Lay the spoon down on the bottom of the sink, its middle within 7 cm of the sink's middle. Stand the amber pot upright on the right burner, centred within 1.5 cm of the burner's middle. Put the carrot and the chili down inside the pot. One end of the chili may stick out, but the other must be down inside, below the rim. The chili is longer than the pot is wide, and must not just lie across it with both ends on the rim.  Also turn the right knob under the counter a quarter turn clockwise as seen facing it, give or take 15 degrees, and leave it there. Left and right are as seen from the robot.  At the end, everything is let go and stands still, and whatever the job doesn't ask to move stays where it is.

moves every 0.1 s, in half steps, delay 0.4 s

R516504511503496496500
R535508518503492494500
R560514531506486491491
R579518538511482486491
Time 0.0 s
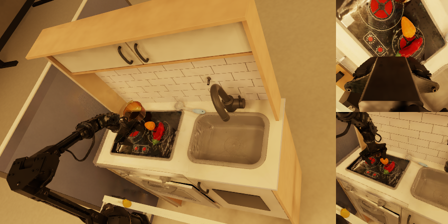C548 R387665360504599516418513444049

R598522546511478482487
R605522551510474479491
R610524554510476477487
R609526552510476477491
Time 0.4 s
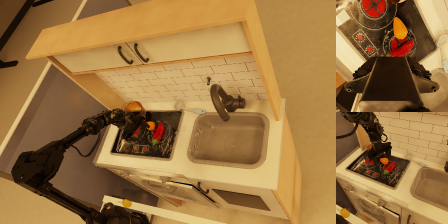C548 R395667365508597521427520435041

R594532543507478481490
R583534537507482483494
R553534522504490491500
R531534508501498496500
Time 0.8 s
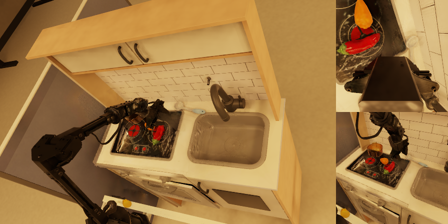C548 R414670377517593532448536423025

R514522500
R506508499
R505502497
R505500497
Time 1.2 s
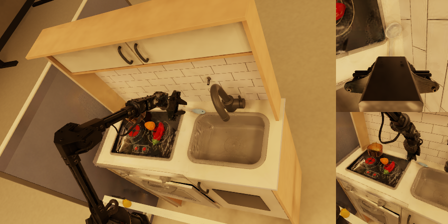C548 R425676382522591537460542419019

R505500497
R505500497
R502500498
R502500498
R502500498
hold
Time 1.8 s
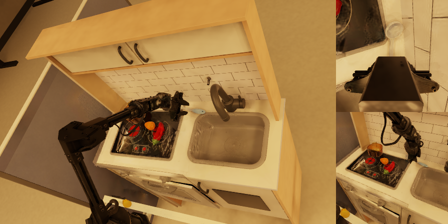C548 R426678383522590537460542419019

hold
hold
hold
R501516506500496500500
R501530514502494500500
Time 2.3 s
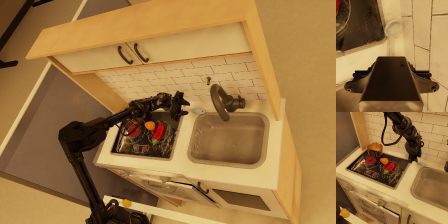C548 R426678383522590537460543419019

R501542514
R503540515
R503524509498500500492
R503508505500500500492
R502500502500500500489
R500500502500500500491
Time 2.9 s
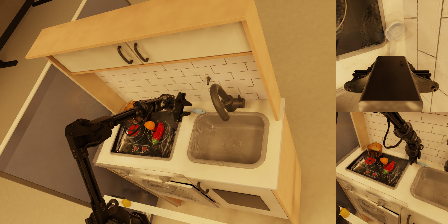C548 R427683385521590538462543418019

R500502500500500500494
hold
hold
hold
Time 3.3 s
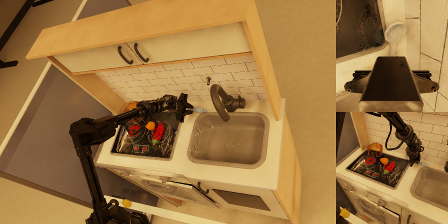C548 R427685385521590538462543418000

hold
hold
hold
hold
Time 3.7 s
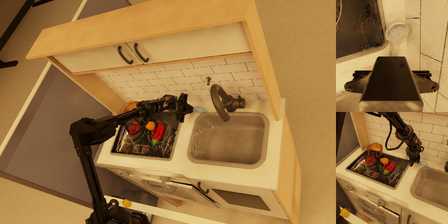C548 R427685385521590538462543418000

hold
hold
R500500500500500500518
R500500500500500500518
R500500500500500500513
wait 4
R495486491
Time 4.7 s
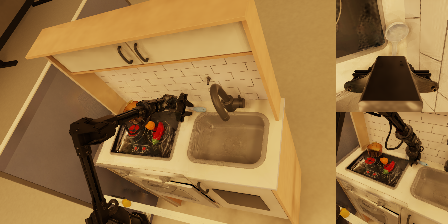C548 R427685385521590538462543418017

R489470482
R485452479
R484440477
R483450479
R489462484
R490482488
R495492493
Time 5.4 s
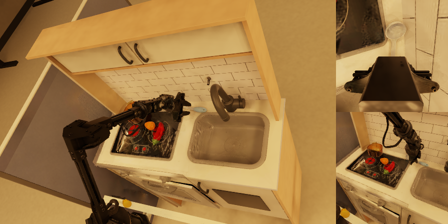C548 R426679383522590539463544419017

R495498495
R495500495
R495498495
R495498495
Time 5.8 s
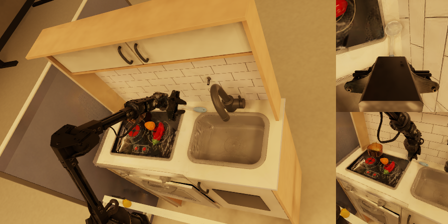C548 R425673381522589540463545419017

R496500497
hold
hold
hold
hold
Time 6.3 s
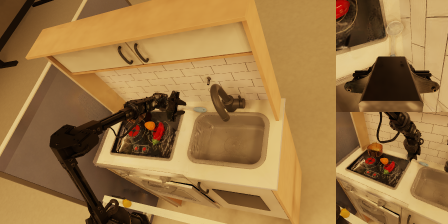C548 R425673380522590539462544419017

hold
R524504502500504500500
R548506504
R547516508500504500513
R544530502500506500513
R522524502500502500508
R510512500
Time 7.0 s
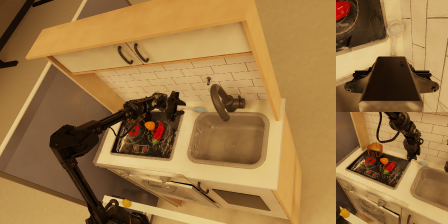C548 R427673381522590538463544418017

R508502503
R506500503
R508500503
R508500503
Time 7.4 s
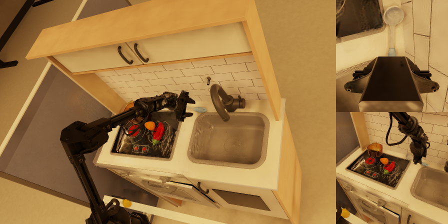C548 R431677381522591536461542418030

R506500503
R504502501
hold
hold
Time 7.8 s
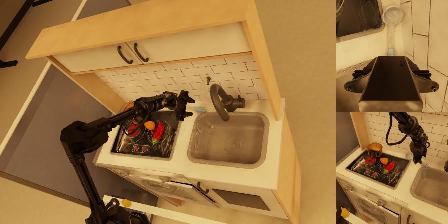C548 R432677381522590537461543419030

hold
hold
R503516509
R507532516
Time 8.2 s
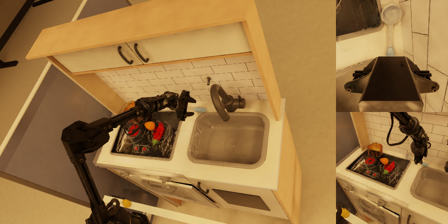C548 R432677381522590537461543419030

R508540514
R506540513
R505524509500500502492
R502508502500500502492
R500500498500500500484
R500500500498500500485
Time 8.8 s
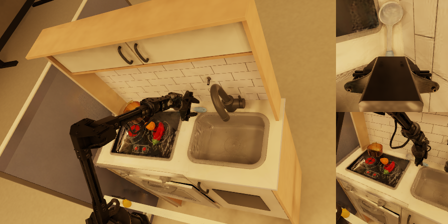C548 R434683384522590537461543419030

R500500500500500500488
R498500500500500500492
R500500498498500500494
hold
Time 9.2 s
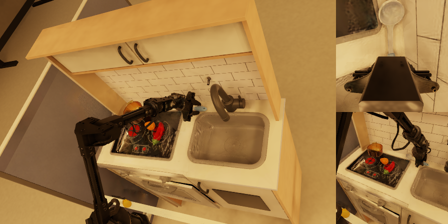C548 R434684384522590537460543419014

hold
hold
hold
hold
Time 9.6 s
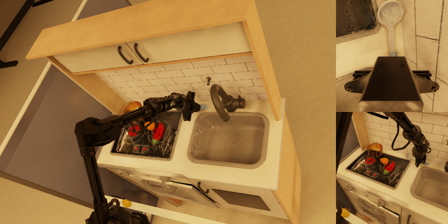C548 R434684385522590538460543419000

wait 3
R500498500500500500531
R500500500500500500531
R500500500500500500522
hold
hold
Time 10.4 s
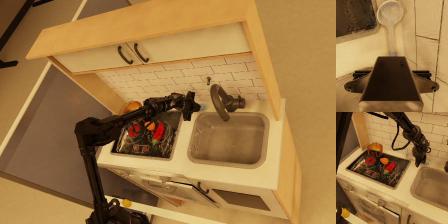C548 R434684385522590538460543419004

hold
hold
R495484491
R489470482
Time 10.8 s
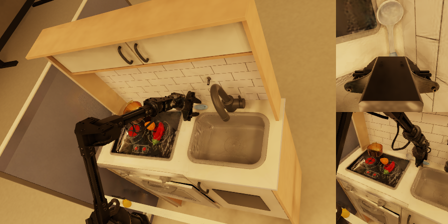C548 R434684385522590538460543419030

R486452477
R486442475
R491450480
R493462484
R495482491
R497494495
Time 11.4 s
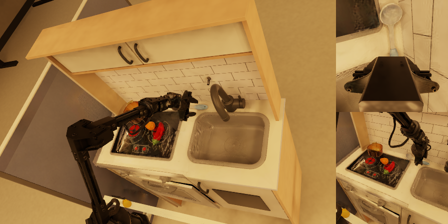C548 R433678382522590538460544419030

hold
R499502496
hold
R499502496
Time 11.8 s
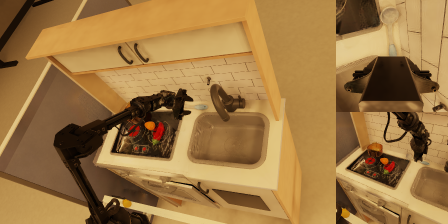C548 R432672380522590539460545420030

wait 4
R477498502495502503500
R455498500491502506500
R420492504482500511500
R393488509475500514500
R372488512473500516513
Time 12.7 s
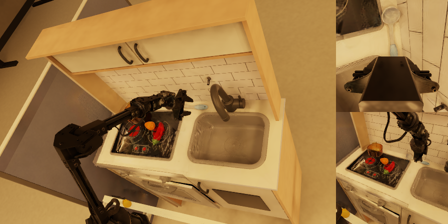C548 R431672379522590537459543420030

R360490510473500517513
R369498507475500516511
R379504507475500514505
R416518505484500511500
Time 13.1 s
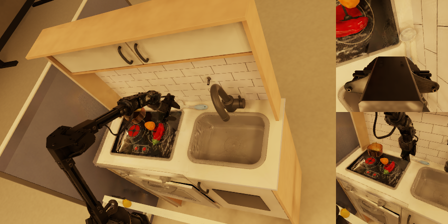C548 R416672377514597520451524416033

R446530505490498508500
R477520504
R493508505
R497502506
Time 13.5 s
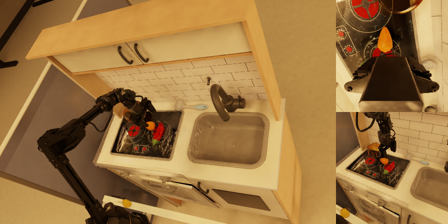C548 R393671378506600502449505414046

R500502502
R498502502
R497502504
hold
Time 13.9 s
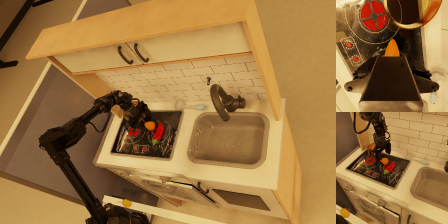C548 R388674378503600499450501413046

hold
hold
hold
R502522498
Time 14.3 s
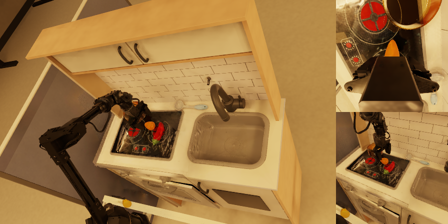C548 R388674378503600499449501414046

R507542497500504500500
R505550495
R503548494
R503528494500500500494
R501512496500500500494
R502502498500500500488
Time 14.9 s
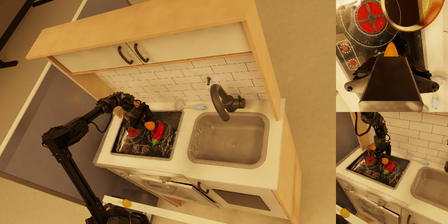C548 R388680379503600499449501414046

R502502498500500500488
R502502500502500498488
R502502500502500498488
R502500498500500500488
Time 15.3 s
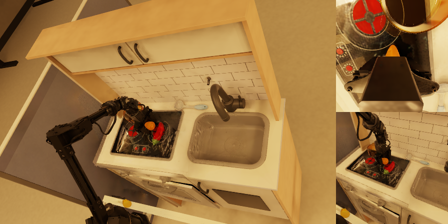C548 R388683378503600499449500414038

R500502498500500500488
R502502498500500500488
R502500498500500500494
R502500500500500500494
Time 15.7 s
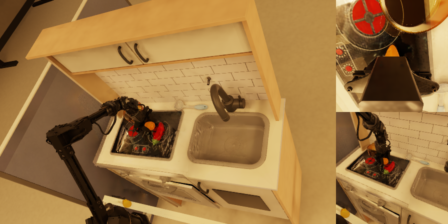C548 R388683378503600499449501414028

R500500500500500500494
R500502500500500500504
hold
hold
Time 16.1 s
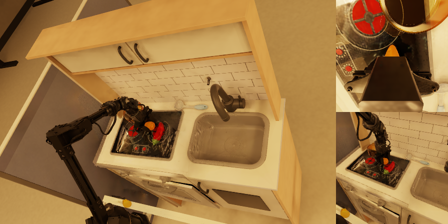C548 R388683378503600500449501414028

R501476506502500498500
R501452514506500499500
R499420516506500499500
R498396514
R474428530502460500500
R450472542498422500500
R438506552496404499500
R429518558498400500500
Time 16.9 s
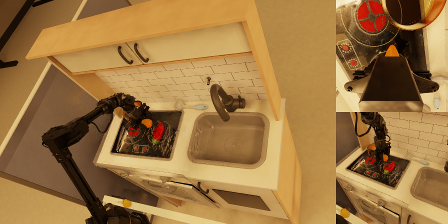C548 R388675378503600499448501414028

R440516554500412500500
R449512546500424500500
R462508534500446500500
R471504525500464500500
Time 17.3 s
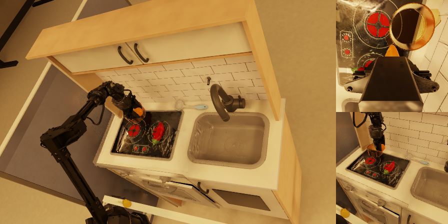C548 R381669387503600501497501400028

R482500511498480500500
R489496504500492500500
R492496501
R494494501
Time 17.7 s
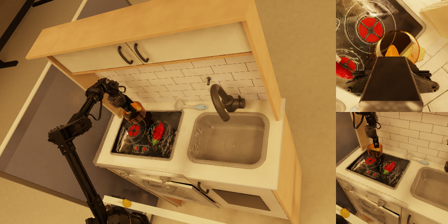C548 R373672395503600502545501411028

R492496501
R493494503
R494496501
R496496501
R496496499
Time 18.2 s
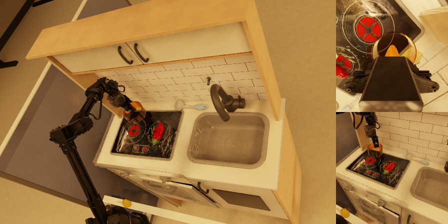C548 R373673395503600502547500412028

hold
hold
hold
hold
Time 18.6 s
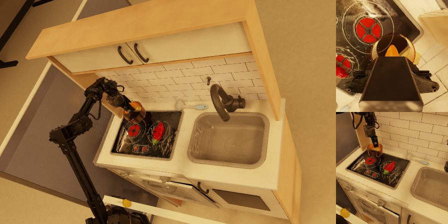C548 R372672395503600502548500412028

hold
R500524498
R499548496
R498556498
R499560494
R500534498498500500514
R500514500500500500507
R500504500
hold
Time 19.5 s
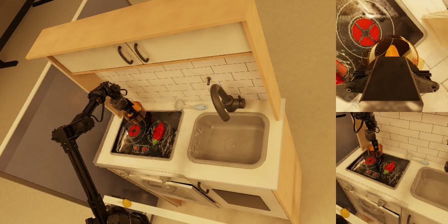C548 R372679395503600502548501412028

hold
hold
hold
hold
